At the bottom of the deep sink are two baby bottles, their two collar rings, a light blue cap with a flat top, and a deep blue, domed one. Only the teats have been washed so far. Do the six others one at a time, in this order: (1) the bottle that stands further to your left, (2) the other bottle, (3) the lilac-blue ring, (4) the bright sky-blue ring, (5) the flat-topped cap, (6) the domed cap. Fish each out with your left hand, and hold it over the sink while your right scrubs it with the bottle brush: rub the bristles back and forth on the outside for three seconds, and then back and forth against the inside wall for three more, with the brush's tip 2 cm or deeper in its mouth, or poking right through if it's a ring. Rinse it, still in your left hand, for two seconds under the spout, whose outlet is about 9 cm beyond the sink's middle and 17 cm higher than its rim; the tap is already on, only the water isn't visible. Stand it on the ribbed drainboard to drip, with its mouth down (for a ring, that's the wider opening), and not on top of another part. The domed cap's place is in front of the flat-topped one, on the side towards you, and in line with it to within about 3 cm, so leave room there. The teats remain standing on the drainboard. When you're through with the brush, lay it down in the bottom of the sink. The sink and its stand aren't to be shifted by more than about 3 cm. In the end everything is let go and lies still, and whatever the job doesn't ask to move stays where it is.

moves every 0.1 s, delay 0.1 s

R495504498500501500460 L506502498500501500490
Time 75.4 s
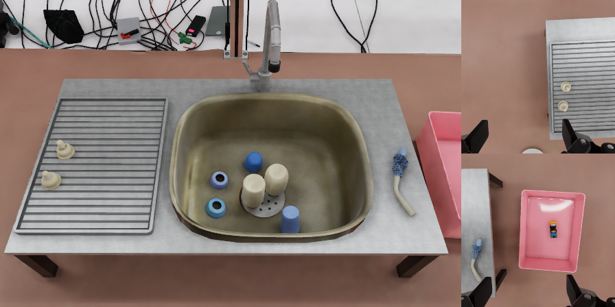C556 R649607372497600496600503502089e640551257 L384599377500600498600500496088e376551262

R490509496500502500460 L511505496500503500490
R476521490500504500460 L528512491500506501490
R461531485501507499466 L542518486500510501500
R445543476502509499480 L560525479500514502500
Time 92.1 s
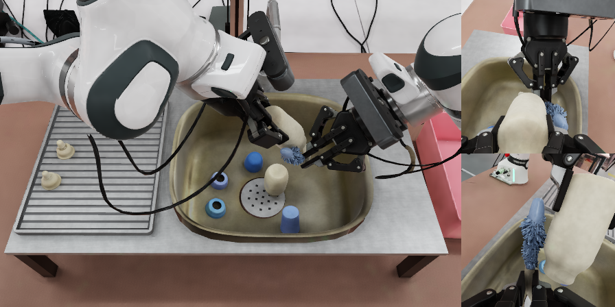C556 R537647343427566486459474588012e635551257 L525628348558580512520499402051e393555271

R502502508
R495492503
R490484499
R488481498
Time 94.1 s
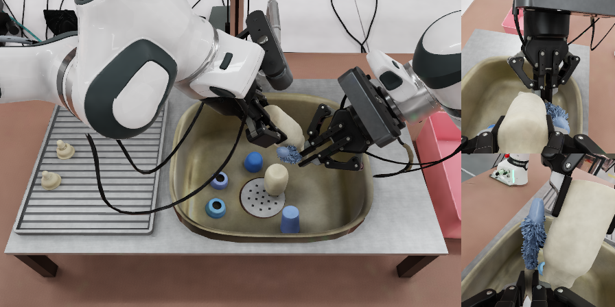C556 R536645343426566486459474587012e635551256 L525628349558581512521500402051e393555271

R519518496498503502490
R528531501496504501490
R533539507495504502490 L501498501
R531540514494505502490 L501498501
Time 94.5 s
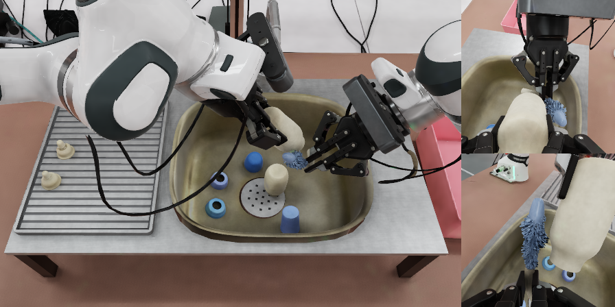C556 R540650342427567486461477589012e635551257 L525628348558581512521499402051e393555271

R527540519494505502490 L501498501
R516531522492505502490 L501498501
R506523524491505502490 L501498501
R499512522493504503490 L501498501
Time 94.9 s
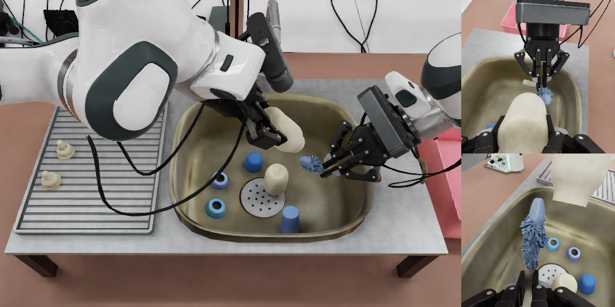C556 R549661347428568486467483593012e633552261 L525628348558581512521499402051e393555271

R495505520494503503490 L501498501
R494501514495502504490 L501498501
R495499508496501504490 L501498501
R497499505497501504490 L500498501
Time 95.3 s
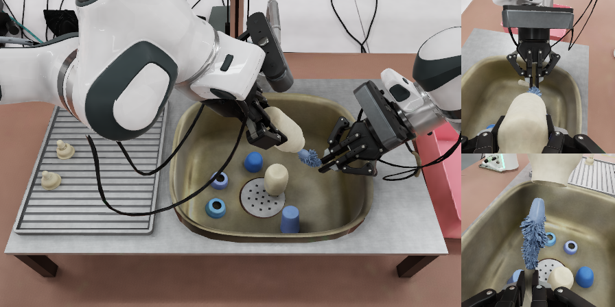C556 R549663351428568486469487594012e630553266 L525628348558581512521499402051e393555271

R498499504497501504490
R498499503497501504490
R498499503497501504490
R499500504498500503490
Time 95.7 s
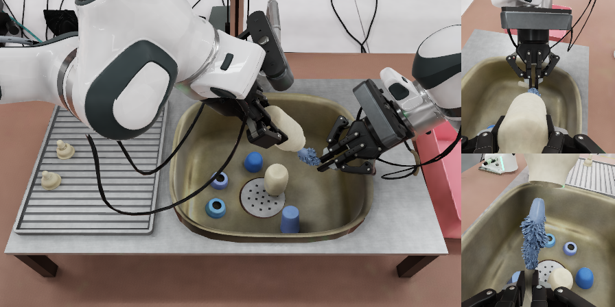C556 R549663351427566485470488595012e630553266 L525627348558581512521499402051e393555271

R499501503
R499502502
hold
hold
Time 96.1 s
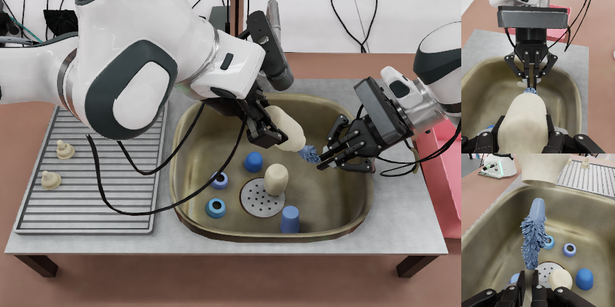C556 R549663352426565485471489595012e629554268 L525627348558581512521499402051e393555271

hold
hold
hold
hold
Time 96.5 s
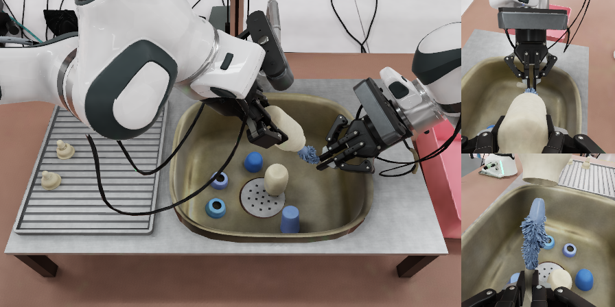C556 R548663352426565484470488595012e629554268 L525627348558581512521499402051e393555271

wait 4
R498495499499501502490
R495492498498501504490
R491486497499501503490
R489482497
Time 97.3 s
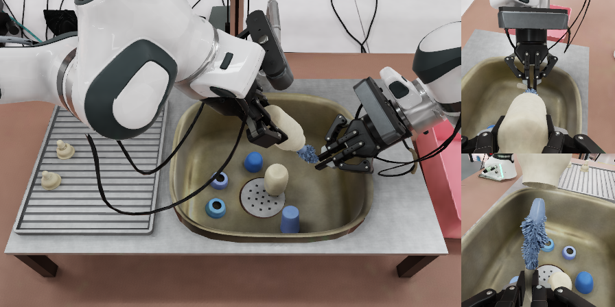C556 R547662352424563484471489595012e629554268 L525627348558581512521499402051e393555271

R486476496
R481471494
R479468490
R478466487
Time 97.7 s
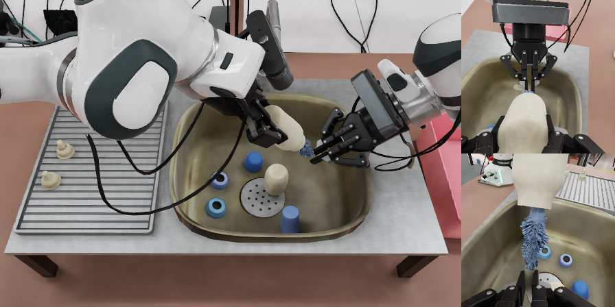C556 R544657353423562484470487595012e629554267 L525627348558581512521499402051e393555271

R482470486
R485474486
R494486490499501497490
R502497493499501496490
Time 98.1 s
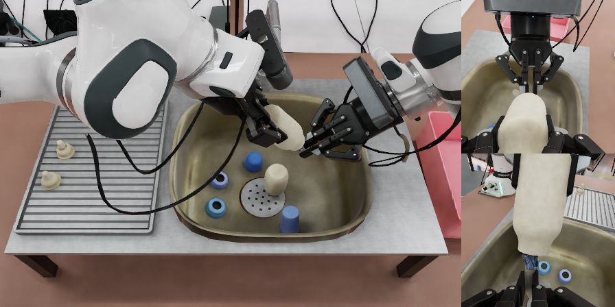C556 R537647350421559484471487595012e631553263 L525627349558581512521499402051e393555271

R510510497500501496490
R516519499499501496490
R518523499500501496490
R519524501500500496490
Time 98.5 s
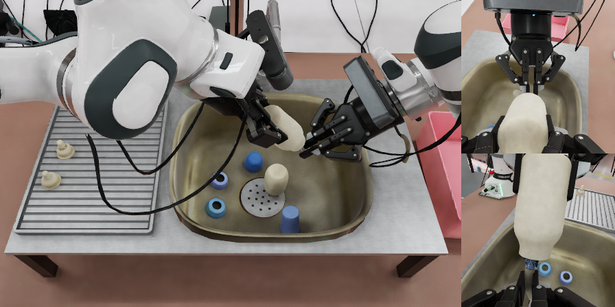C556 R538649349421560484471488595012e631552263 L525627348558581512521499402051e393555271

R512517500501500496490
R505509499501500497490
R497498498501500497490
R492491497501500497490
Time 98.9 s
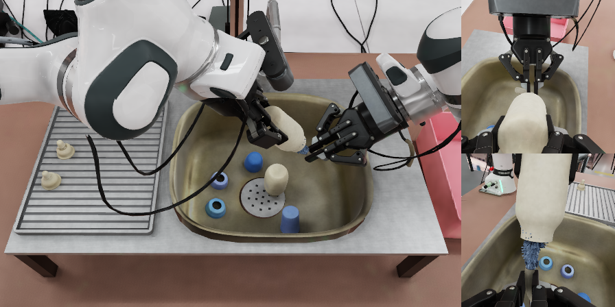C556 R540651350422560484472488595012e631553263 L525627348558581512521499402051e393555271

R489486496501500497490
R488483495500500497490
R493489495500501496490
R499496496500501496490
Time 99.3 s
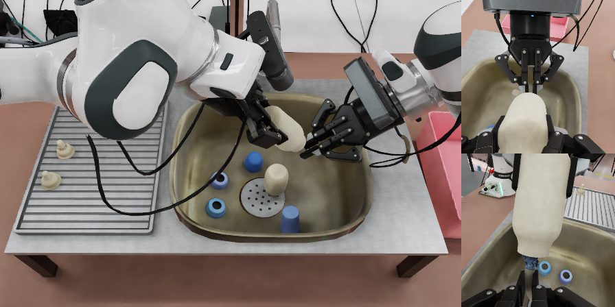C556 R537648350421560484471487595012e631552263 L525627348558581512521499402051e393555271

R508508497500501496490
R514516499500501496490
R517521499500501496490
R519524501500500496490
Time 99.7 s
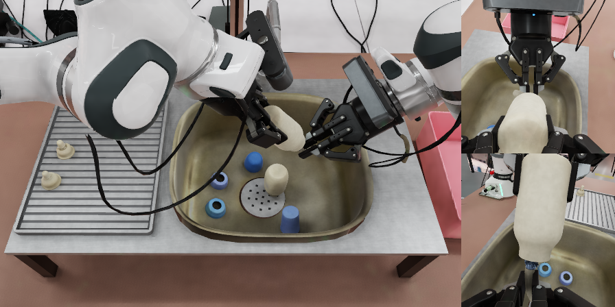C556 R537648349421560484471488595012e631552263 L525628348558581512521499402051e393555271

R515519501501500496490
R509514499501500497490
R501503498501500497490
R495494497501500497490
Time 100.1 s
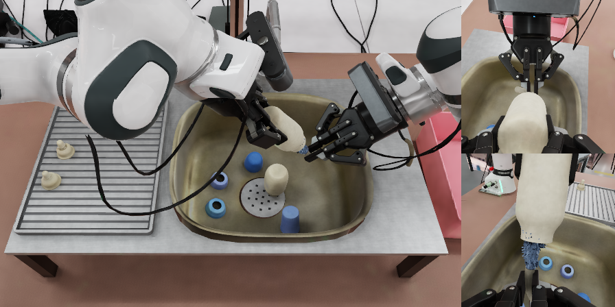C556 R540651350422560484472488595012e631553263 L525628348558581512521499402051e393555271

R491488496501500497490
R488483495501500497490
R491487495500500497490
R496492495500501496490
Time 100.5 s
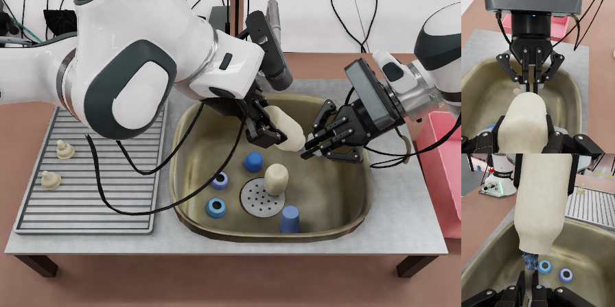C556 R537647350421560484471487595012e631552263 L525627348558581512521499402051e393555271

R505504496499501496490
R511512498499501496490
R515519499499501496490
R519523500500501496490
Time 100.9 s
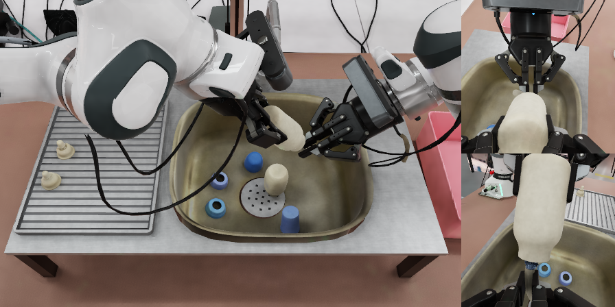C556 R537647349421560484471487595012e631552263 L525627348558581512521499402051e393555271

R516521501500500496490
R512518500501500497490
R504507498501499497490
R497498497501499497490
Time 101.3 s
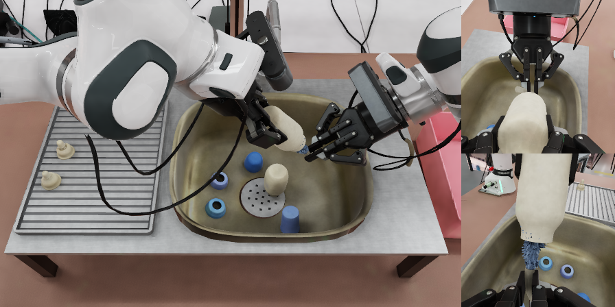C556 R540651350422560484472488595012e631553263 L525628348558581512521499402051e393555271

R492491496
R488485495
R490486495500500497490
R493488495499501497490
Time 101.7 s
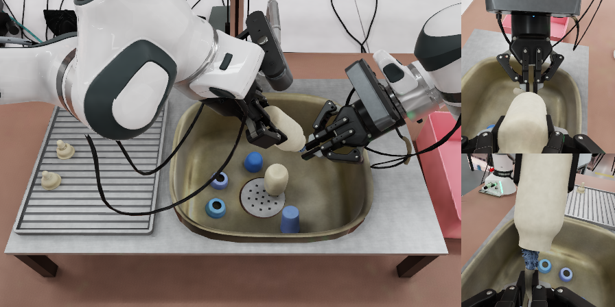C556 R537648350421560484471487595012e631553263 L525628348558581512521499402051e393555271

R501498495499501496490
R508507496499501496490
R513515497500501496490
R518521499500501496490
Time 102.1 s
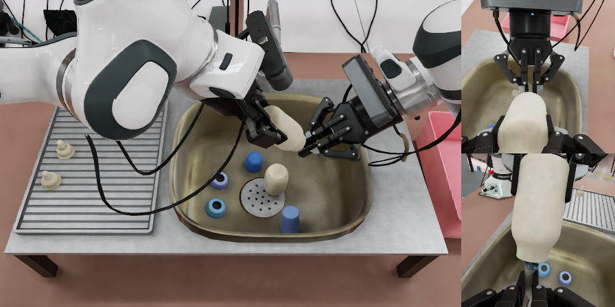C556 R537647350421560484471487595012e631552263 L525627348558581512521499402051e393555271

R518521500500500496490
R516520500500500497490
R507511499500500497490
R500502497501499497490
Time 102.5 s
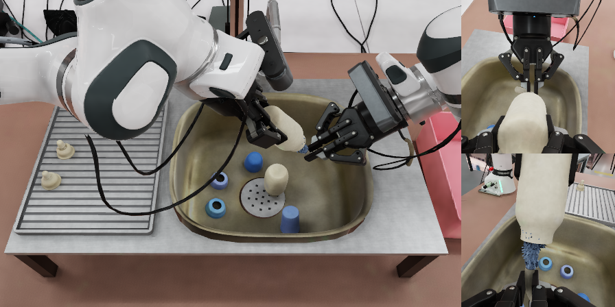C556 R541651350422560484472488595012e631553263 L525627348558581512521499402051e393555271

R494493496
R489486495
R488485495
R490485494500500497490
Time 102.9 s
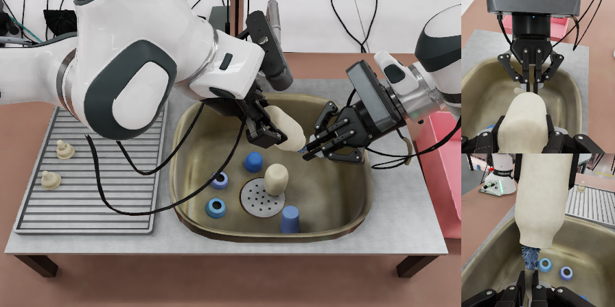C556 R538649350422560484471487595012e631553263 L525627348558581512521500402051e393555271

R498494495499501496490
R505503496499501496490
R512513497499501496490
R517520498499501496490
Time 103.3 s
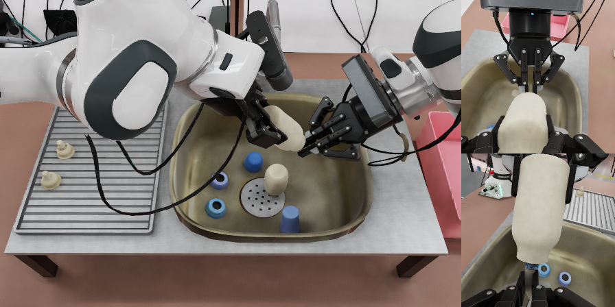C556 R537647350421560484471487595012e631552263 L525627348558581512521500402051e393555271

R519523502500501496490
R518524505500500496490
R519529507500500497490
R520533508500499497490
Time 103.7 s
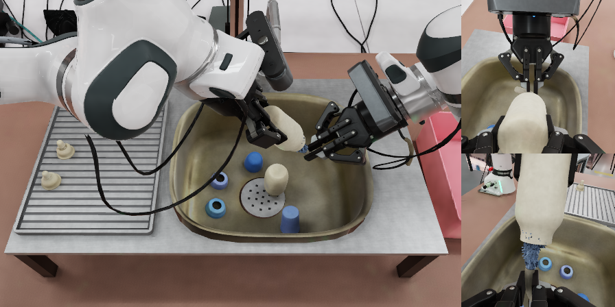C556 R541652350422560484472488595012e631553264 L525627348558581512521500402051e393555271

R522535507
R522534506
R517527503
R513520502
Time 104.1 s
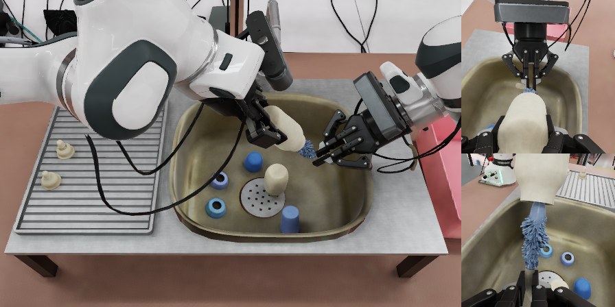C556 R547661353423562484471488595012e629554267 L525627348558581512521500402051e393555271

R507512500
R504506499
R502504498
R502503498
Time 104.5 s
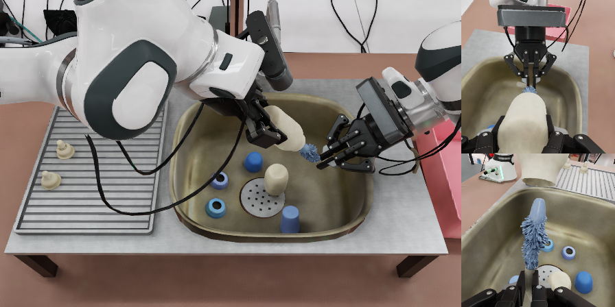C556 R549663353423562484471489595012e629554269 L525627348558581512521500402051e393555271

R502503498
R502503498
R502503498
R502502499
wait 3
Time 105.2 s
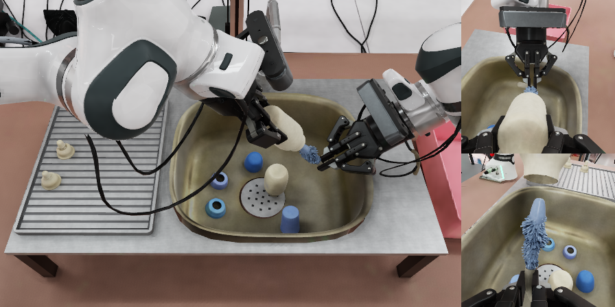C556 R549664352423562484471489595012e629554269 L525627348558581512521500402051e393555271

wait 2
R504504501
R509508501500501500490
R515490499500504497490 L502503496501499502490
R518470496499506495490 L503505491501498504490
R528445491498512489490 L507514479502494508490
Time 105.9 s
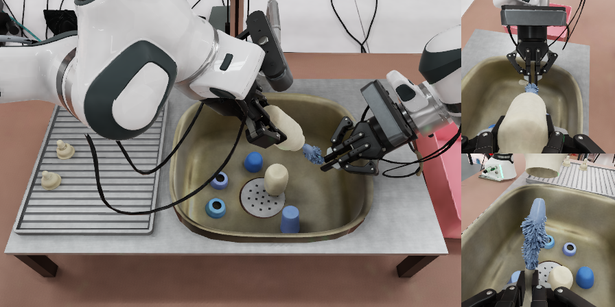C556 R551664353423562484472489595012e630554268 L524628348557581513521501402051e393555270

R538426484498516484490 L510522467502491512490
R550431478498521481490 L508532484504482508490
R558445474498523479490 L504538506505474502490
R551469476499520482490 L496536539506472493490
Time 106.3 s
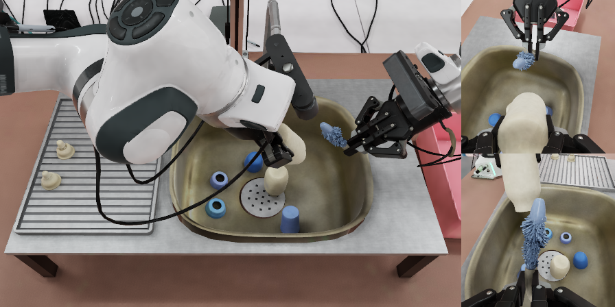C556 R561647351432572490484498599012e639551254 L527633344546585524533509406051e395556271

R540486482500516486490 L492532561505473485490
R524498491501510490490 L490528572505475482490
R513503498501506493490 L489524574505476480490
R506504502502504494490 L493519562504480482490
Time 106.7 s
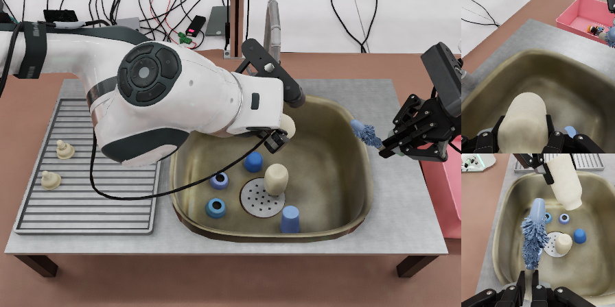C556 R572641345439579497497502600012e647552238 L524641363547576545560510421051e398559278

R504502504502504495490 L498513552504483484490
R504501504502504495490 L504506536503487488490
R504500504502503495490 L507501525502491491490
R502500503502502496490 L509498512501495495490
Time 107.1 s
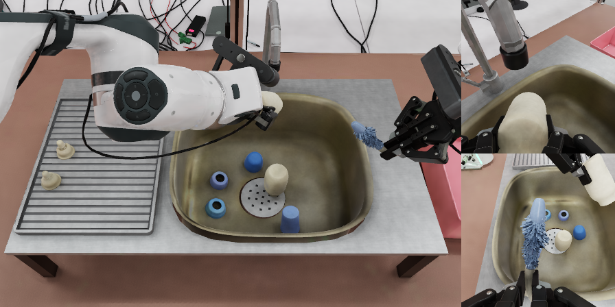C556 R573642345441581498499501600012e647552238 L521647380549566557575502434051e403563284

R501498501 L507496505501498497490
R501498500 L505496501
R502497499 L503497500
R502497499 L503498500
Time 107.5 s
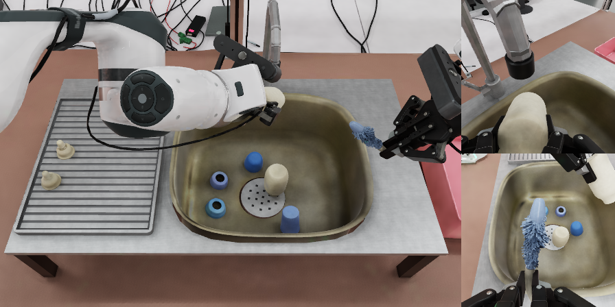C556 R573642346443582500500500600012e647552237 L522647382549565559576501435051e405564285

R501498499 L503498500
L503498499
R500501498 L502499499
R500502498
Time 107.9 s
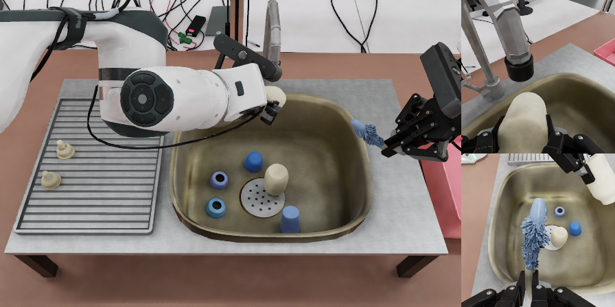C556 R574641346443582500500500600012e647552237 L523646381549564559576501435051e405564285

hold
hold
hold
hold
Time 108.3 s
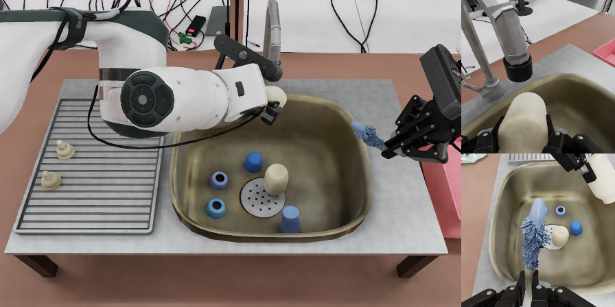C556 R574642346443582500500500600012e647552237 L523646381549564559576500435051e405564285

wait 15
L494499502498499502490
L488498503497499503490
L470497507493498508490
L452496509491498512490
L429496508487498517490
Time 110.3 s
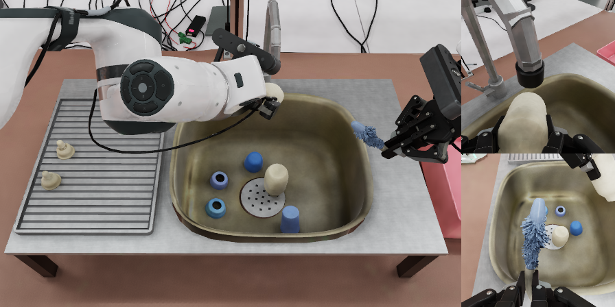C556 R574642346443582500500500600012e647552237 L519646385546569557578500437051e402563285

L413494504484498520490
L403495499482499521490
L402495495480500520490
L404499491479501518490
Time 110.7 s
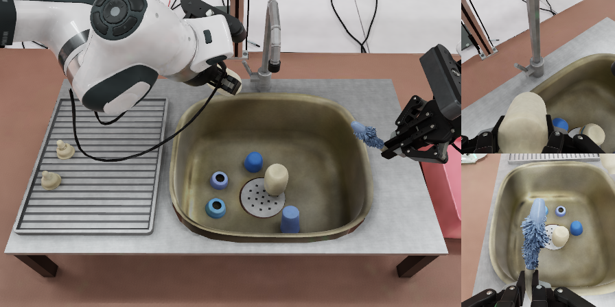C556 R574642345443582500500500600012e647552237 L493643393529584546580505441051e394560283

L407501490479502517490
L411503490478504515490
L415503491478505513490
L417503492477505511490
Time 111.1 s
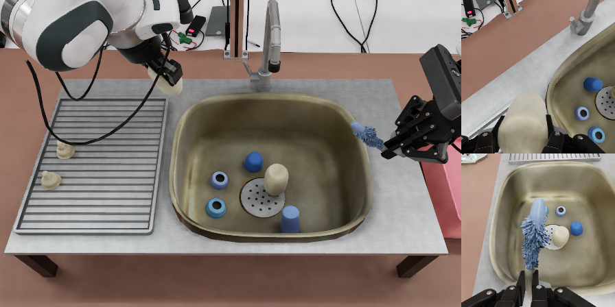C556 R573642345443582500500500600012e647552237 L466644395514594531580508441051e389557280

L418502493477505510490
L426504494478505509490
L436508495479505507490
L463520494483505503490
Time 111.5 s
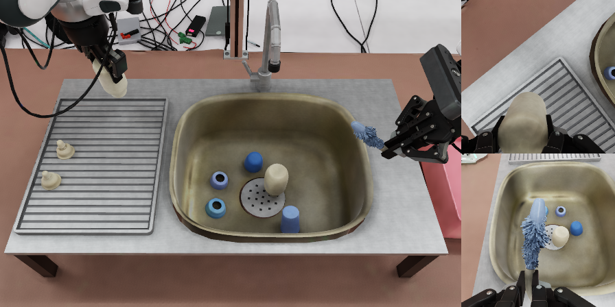C556 R574642345443582500500500600012e647552237 L435644396498600510579507439051e385558283

L484531494488505501490
L500533492492505499490
L506530490494505499490
L506522491496505499490
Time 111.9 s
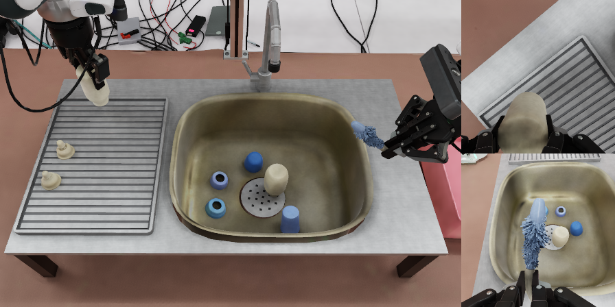C556 R574641345443582500500500600012e647552237 L429651397497600502579504439051e384560288

L505517491498505499490
L505514490498505499490
L504512489498505499490
L503509489498504499490
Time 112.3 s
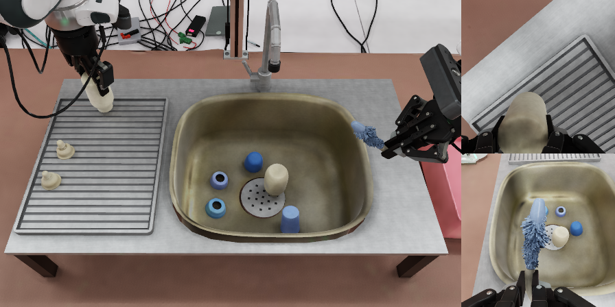C556 R574641345443582500500500600012e647552237 L430656398497600500579502439051e384561291

L503507490498504500490
L503505490498504500490
L503504490499504500490
L503504490499504499490
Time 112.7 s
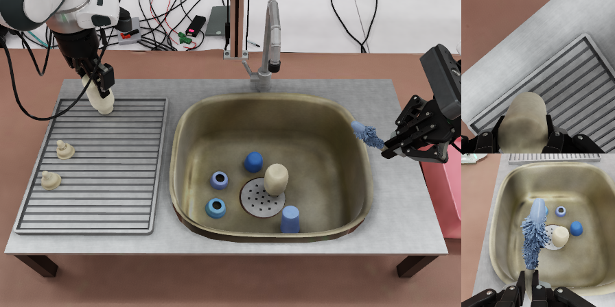C556 R574641345443582500500500600012e647552237 L430657398497600500579502439051e384561291

L503504490498504499490
L502503490498504500490
L502501492499503499490
L501499494
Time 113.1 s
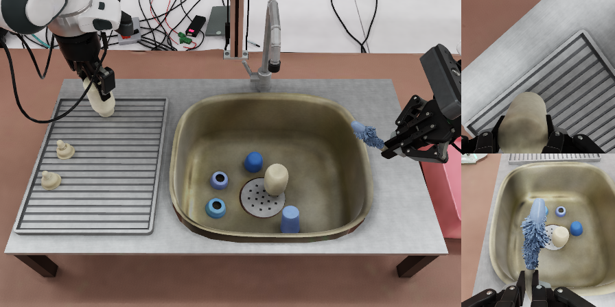C556 R574641345443582500500500600012e647552237 L431659396497600500577502437051e384561291

L501499494
L501499495
L501499496
L501499498
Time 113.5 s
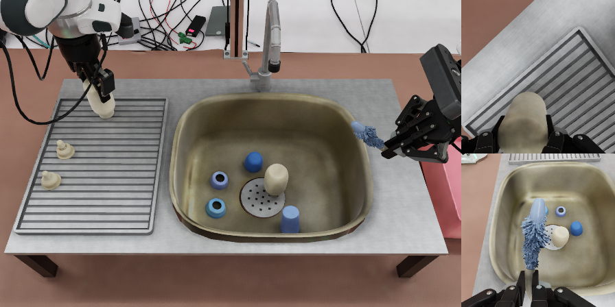C556 R574641345443582500500500600012e647552237 L431659395497600499576502435051e384561290

hold
L500499502
L499499502
L499499502
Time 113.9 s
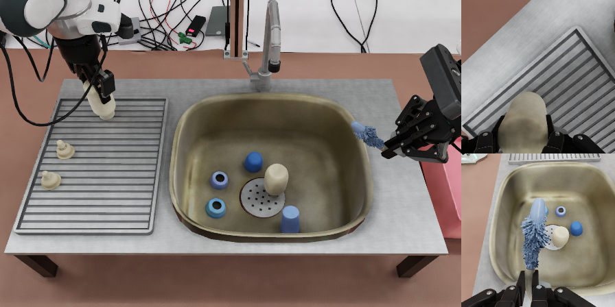C556 R574641345443582500500500600012e647552237 L431658395498600499577501436051e384561289

L499499502
L499499502
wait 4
L501499501500500500530
L501499501500500500530
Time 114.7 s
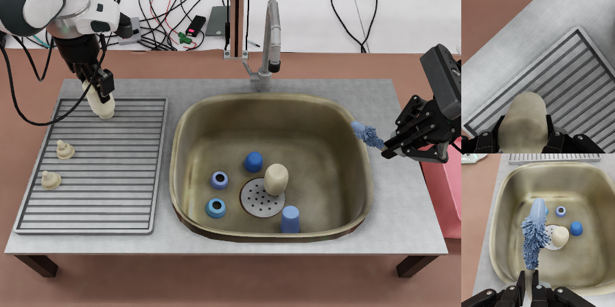C556 R574641345443582500500500600012e647552237 L431658395498600499577501436051e384561289

L501499501500500500530
L500499501500500500523
L500494500500500500511
L500488500
